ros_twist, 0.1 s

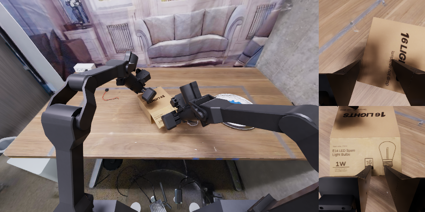R 380 -49 82, 55 32 -77, 50 -87 0, 25. L 511 101 100, 37 -36 -85, -70 -71 0, 61. Camera 8 23 542, 69 1 -73, 0 -100 -1

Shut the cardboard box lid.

right_twist: {linear: {x: 0.002, y: -0.002, z: -0.022}, angular: {x: 0.00, y: 0.00, z: 0.00}}
right_gripper: {position: 0.026}
left_twist: {linear: {x: 0.004, y: 0.000, z: 0.007}, angular: {x: 0.00, y: 0.00, z: 0.00}}
left_gripper: {position: 0.061}
